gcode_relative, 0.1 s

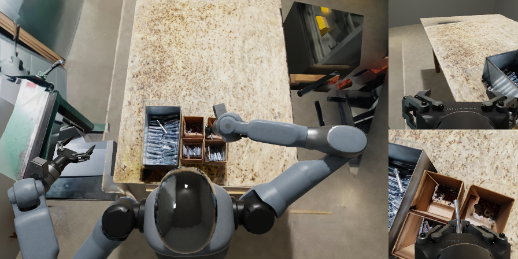R 364 -101 188, 24 18 -96, 26 -96 -11, 9. L 307 448 272, 77 -32 -56, -39 -92 -1, 103. Camera 21 -11 1248, 32 -2 -95, -3 -100 1

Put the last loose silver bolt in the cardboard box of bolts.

T1 G91 G1 X-23.3 Y-4.6 Z-5.5 A0.0 B0.6 C0.5 S0.0
